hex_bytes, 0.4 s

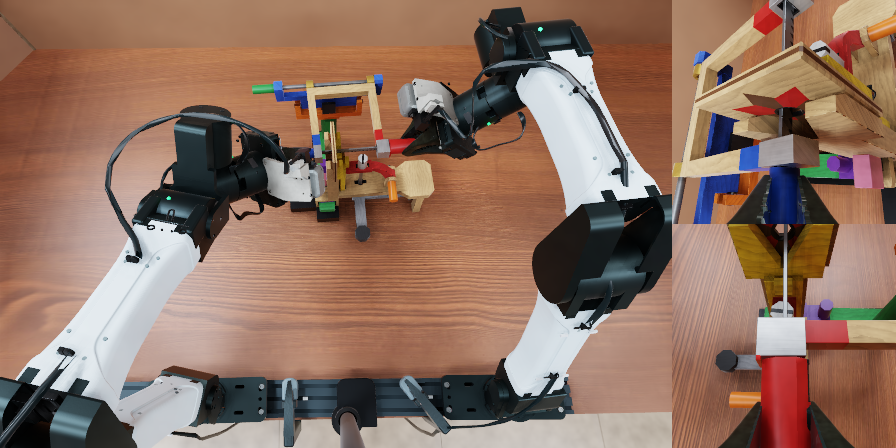R 115 582 322, -70 71 -9, -9 4 100, 21. L -51 579 302, 66 52 54, 7 68 -73, 13. Camera 787, 0 95 31, 100 0 0

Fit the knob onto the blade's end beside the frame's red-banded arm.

8047FE7FD800800800E67801804803800800800FEA
